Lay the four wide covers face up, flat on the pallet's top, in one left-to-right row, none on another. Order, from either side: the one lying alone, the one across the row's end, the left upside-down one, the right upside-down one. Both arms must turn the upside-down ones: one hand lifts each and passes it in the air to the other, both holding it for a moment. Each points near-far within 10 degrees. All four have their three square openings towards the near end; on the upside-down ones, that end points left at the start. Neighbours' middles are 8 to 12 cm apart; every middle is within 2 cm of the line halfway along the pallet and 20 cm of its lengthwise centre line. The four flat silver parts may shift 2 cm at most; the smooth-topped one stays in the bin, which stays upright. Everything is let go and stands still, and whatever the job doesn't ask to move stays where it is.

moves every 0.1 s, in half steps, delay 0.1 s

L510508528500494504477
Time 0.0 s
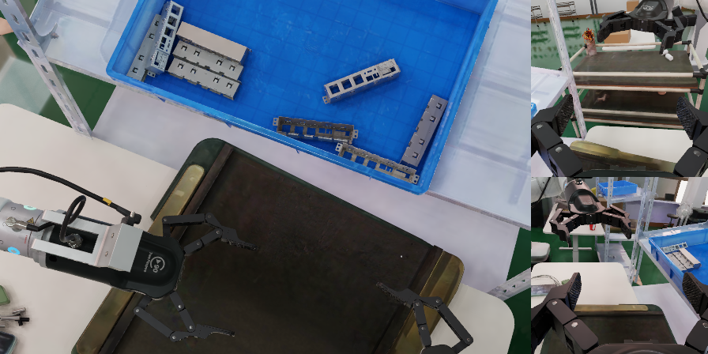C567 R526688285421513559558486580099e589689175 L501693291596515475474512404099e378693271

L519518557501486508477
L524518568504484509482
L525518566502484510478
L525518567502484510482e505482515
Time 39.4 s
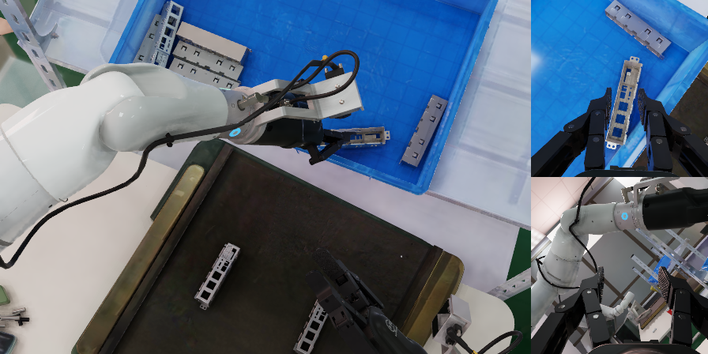C567 R517692301435458563519571567057e567718187 L533721361560574531523521405027e426645295

R495484502508500508500 L502504510495492493500
R496492500 L500504504
hold
hold
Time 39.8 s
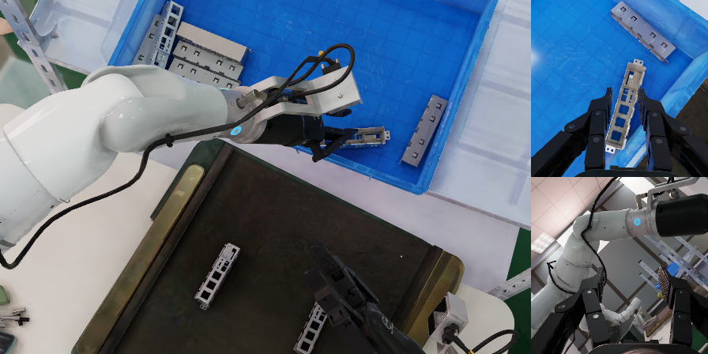C567 R516690301436453561516569570057e564720191 L533721363561573531528517405026e426648296

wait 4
L509526511500496500500
L519552522498494501500
L519558518496496502500
L525554513496496502500
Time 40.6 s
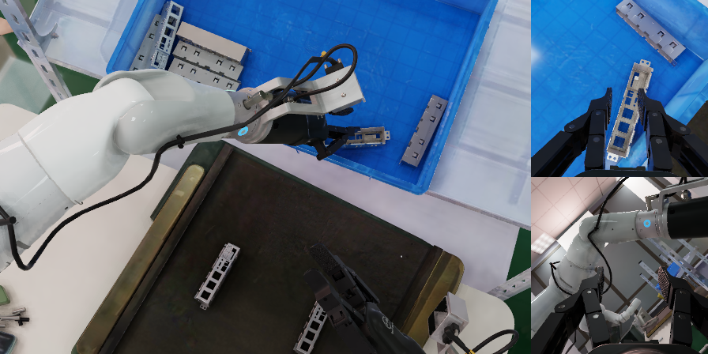C567 R516689301436453561516569571057e564720191 L535727366560573532530517406026e430651296

L533550516498496501500
L533546511
L531538506
L517518514498498496495
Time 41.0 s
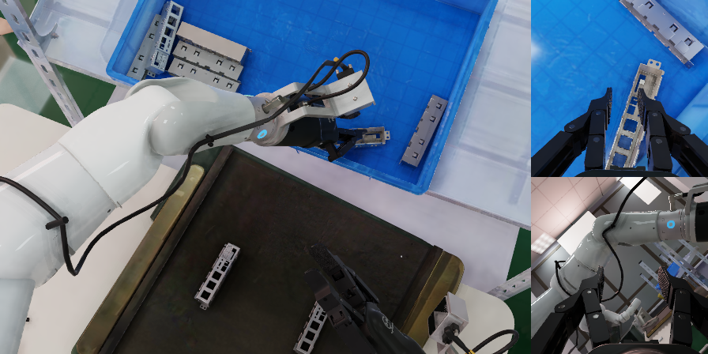C567 R516689301436453561516569571057e564720191 L539736370559574533532517407026e438656295

L504506520499496494495
L492502527500494496492
L490500531502494495494
L491498530502494495492
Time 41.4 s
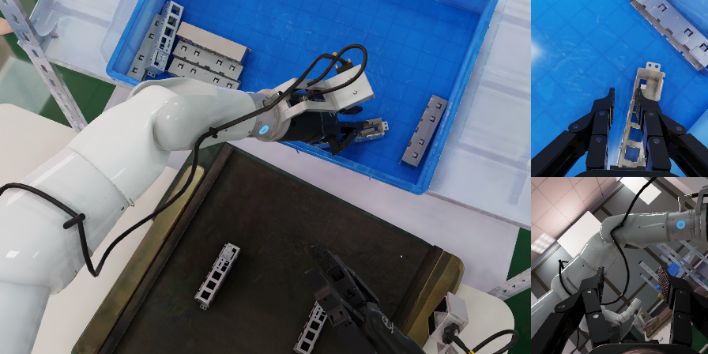C567 R516689301436453561516569571057e564720191 L540737374560572535535516408020e442659294

L492500527501494493494
L493500518500496496484
L496502506499498498487
L498500501500500500494
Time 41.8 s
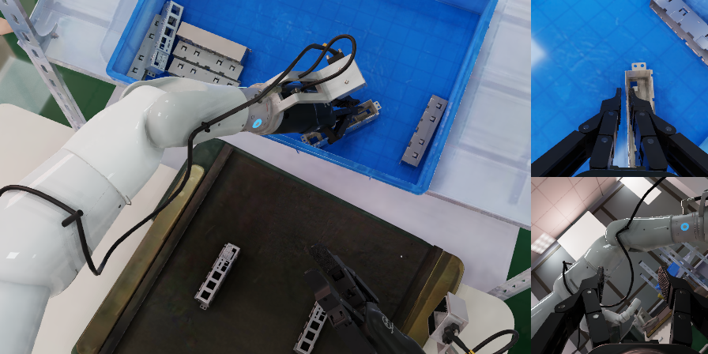C567 R516689301436453561516569571057e564720191 L538737379561570537538515409005e441661294

hold
hold
hold
L498480496
L497458493
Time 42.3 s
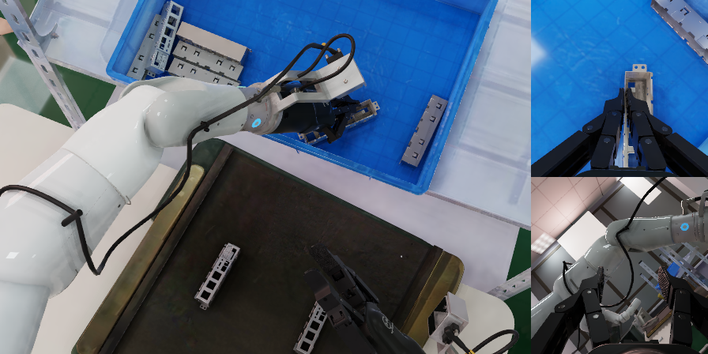C567 R516689301436453561516569571057e564720191 L538737378561570537538515409002e440660294

L495436493
L491426495
L490416491
L489408490
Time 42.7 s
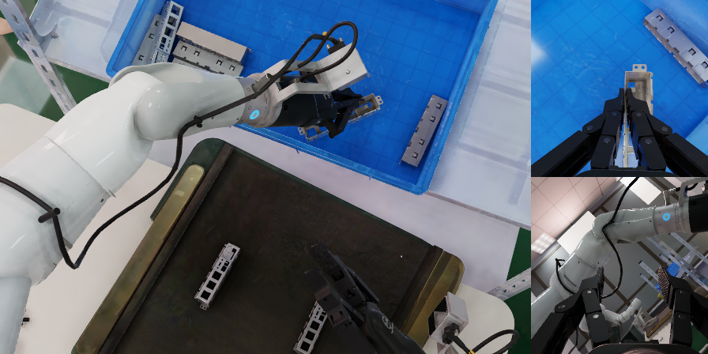C567 R516689301436453561516569571057e564720191 L538726376561570536538514409002e437654295

L492438497
L495472504
hold
hold
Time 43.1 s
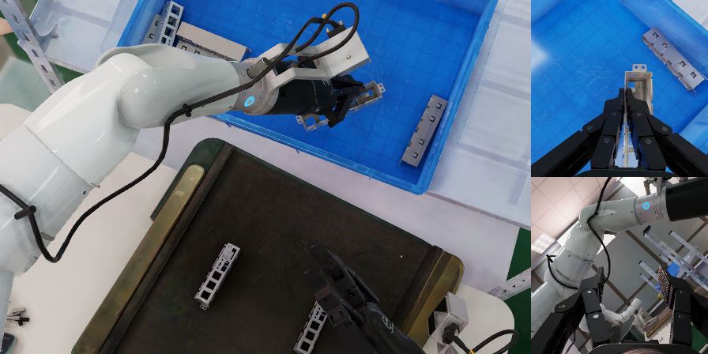C567 R516689301436453561516569571057e564720191 L537716375562570537538515409002e434648295

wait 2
L491480475491502489499
L483460451481506476499
L469448446475508469499
L463454451474506472499
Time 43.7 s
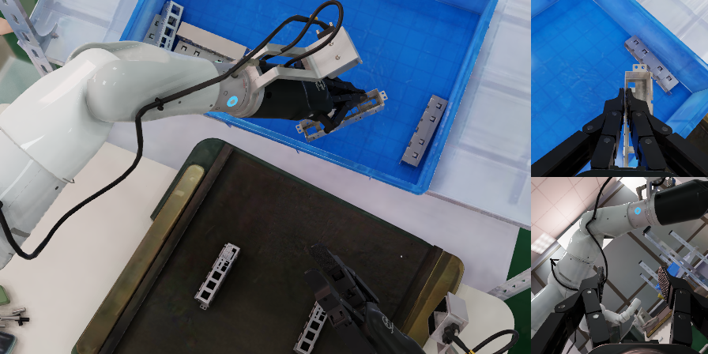C567 R516689301436453561516569571057e564720191 L536711367570566529535504406002e427649296

L468458447474506472499
L471456445475508469499
L468460447474508470499
L468464448474506472499
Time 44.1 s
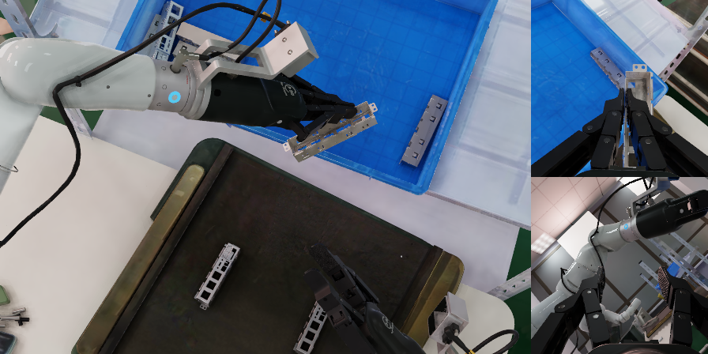C567 R516689301436453561516569571057e564720191 L531701355584553514527481406002e414654296

L469464446474506472499
L470464443474508470499
L470466441474508470499
L470466441474508472499
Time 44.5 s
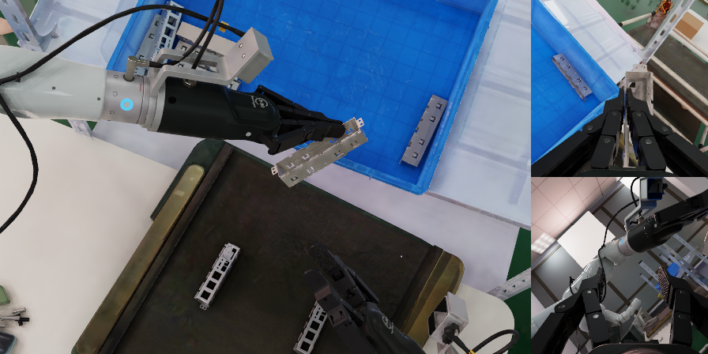C567 R516689301436453561516569571057e564720191 L527693343593536500515461409002e405662294

L469468439475508474499
L470468441475508474499
L479484461484506483499
L482488464485504485499
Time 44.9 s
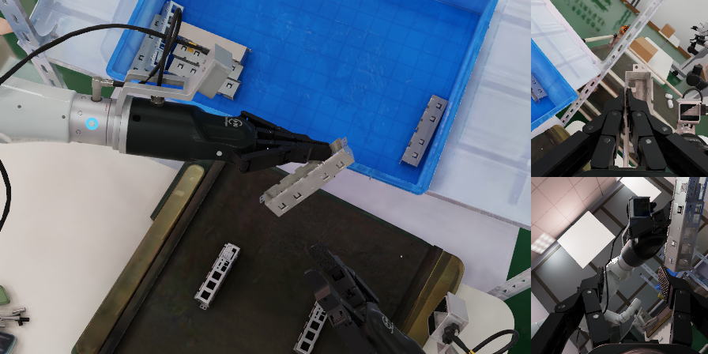C567 R516689301436453561516569571057e564720191 L522685332598518490502445416002e399670292

L482476460483504481499
L480480461483506481499
L487496480491504491499
L492494482492502492499
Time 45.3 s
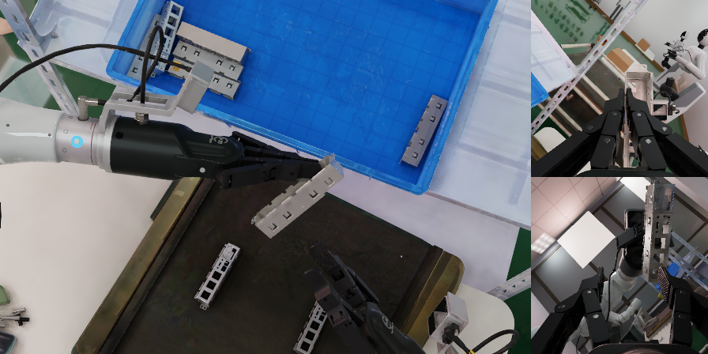C567 R516689301436453561516569571057e564720191 L519682324599506486492438422002e395676289

L493484479491502491499
L491488480491502491499
L492492486494502492499
L492492486495502493499
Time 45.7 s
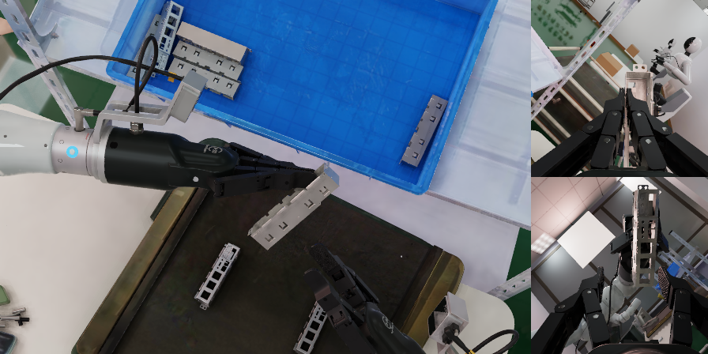C567 R516689301436453561516569571057e564720191 L518679320599499484487435425002e394679288

L494492487495502493499
L494492487495502493499
L494492487495502493499
L495494489496502495499
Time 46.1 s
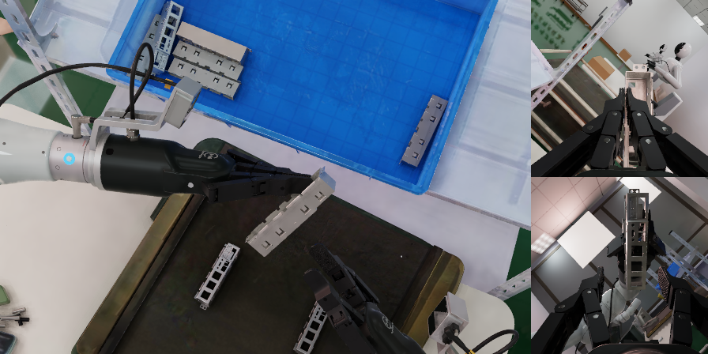C567 R516689301436453561516569571057e564720191 L517678318598495483484433428002e393682287

L498496495
L497496499
L498496501
L498496501
L500496500
hold
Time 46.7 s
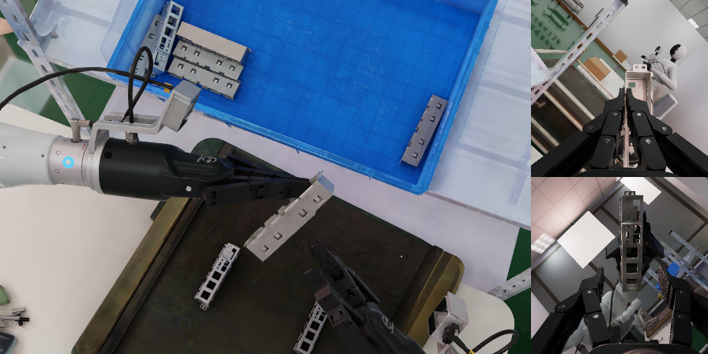C567 R516689301436453561516569571057e564720191 L516677317598493482482432429002e393683286

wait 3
R488490516502500499494
R477482528501500497494
R474480529501498497494
R479488522
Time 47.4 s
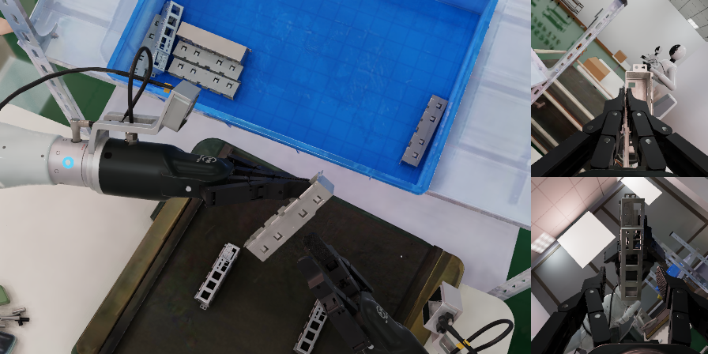C567 R514686305436453560517568571052e564720193 L516677317598493482482432429002e393683286

R488496512
R489496509
R487496510
R485494511
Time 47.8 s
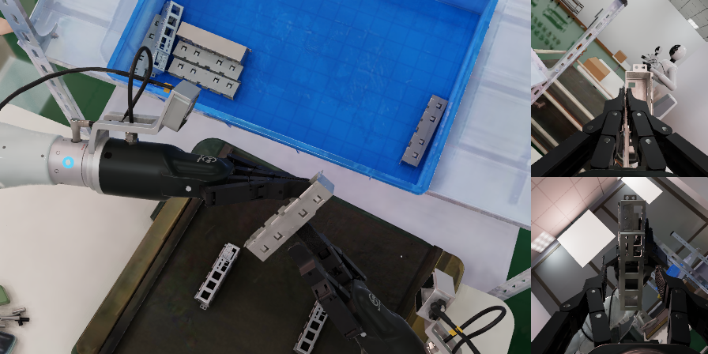C567 R512685308436453560517568571050e563720195 L516677317598493482482432429002e393683286

R487496510
R487496510
R487496510
R489496509
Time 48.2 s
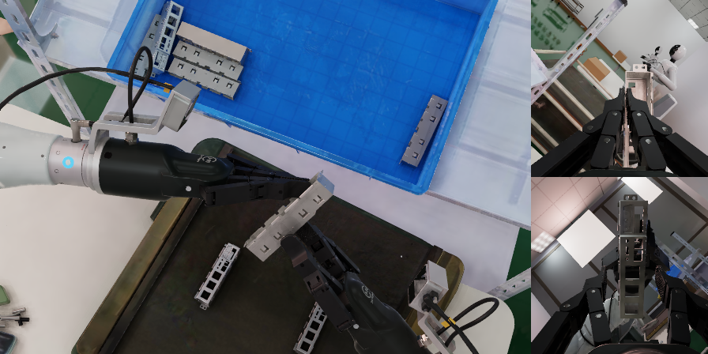C567 R510683310436453560517568571050e563720195 L516677317598493482482432429002e393683286

R493498505500500500494e509494500
R496500502500500500494e510494498
R500502500498500501488
R502502499500500500488
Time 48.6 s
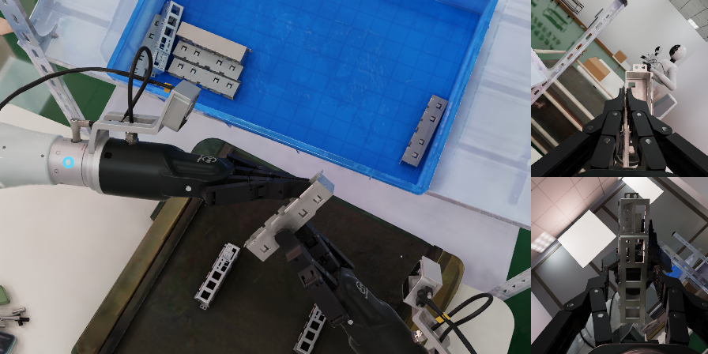C567 R508682310436452560517568572045e563719196 L516677317598493482482432429002e393683286

R500504500499500498488
R501504502499500498488
R500500500500500500488
R500502500500500500488
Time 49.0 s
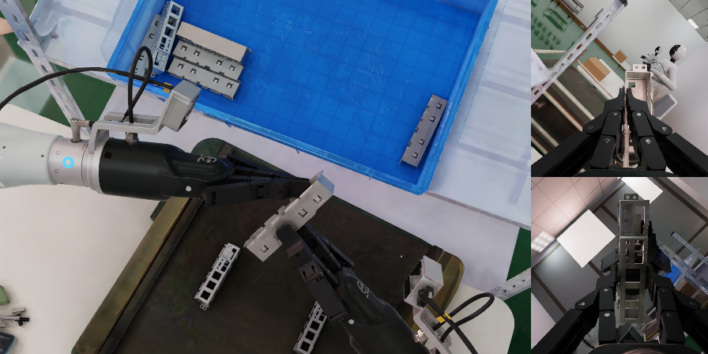C567 R508683311435453560517568571030e563719196 L516677317598493482482432429002e393683286

R499500498500500500488
R500500500500500500494
R499500498500500500494
R500500500500500500494
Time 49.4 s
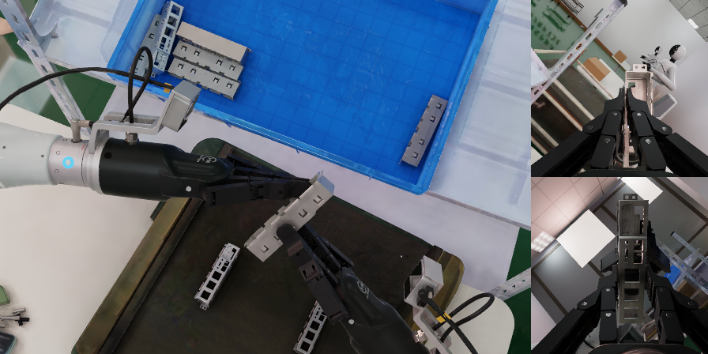C567 R508683311435453560517568571028e563719196 L516677317598493482482432429002e393683286

R500500500500500500504
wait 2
L500500500500500500517
L500500500500500500517
L500500500500500500514
hold
